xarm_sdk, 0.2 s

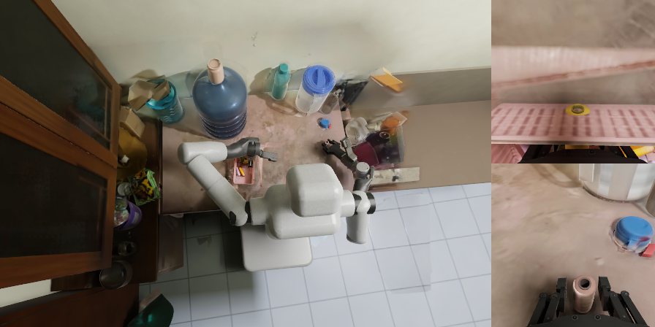R 397 -289 48, 79 44 -42, 50 -87 2, 34. L 323 149 23, 5 0 -100, -99 15 -5, 23. Camera -104 215 1419, 29 -3 -96, -8 -100 0
right.set_servo_cartesian([396.8, -289.2, 47.8, 177.5, -65.3, 32.0])
right.set_gripper_position(402)
left.set_servo_cartesian([323.1, 149.0, 23.2, -177.1, 0.2, -98.7])
left.set_gripper_position(273)

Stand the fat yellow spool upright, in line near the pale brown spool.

right.set_servo_cartesian([396.7, -289.0, 52.0, 177.6, -65.2, 31.9])
right.set_gripper_position(410)
left.set_servo_cartesian([323.9, 149.9, 24.9, -176.9, 0.2, -98.5])
left.set_gripper_position(158)
